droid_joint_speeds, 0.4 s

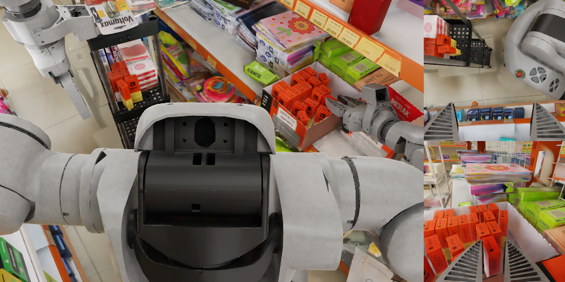R joints -104 -47 24 -120 46 -29 13, 548 -354 108, 86 27 -43, 30 -95 0, 34. L joints -113 61 163 -134 -71 72 -45, 357 317 307, 16 1 -99, -86 -50 -14, 119. Camera -203 -15 840, 63 3 -78, 3 -100 -2

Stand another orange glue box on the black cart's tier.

[0.01, 0.01, -0.03, 0.01, -0.01, 0.02, -0.01, 0.91, 0.00, 0.00, 0.00, 0.00, 0.00, 0.00, 0.00, 0.01]
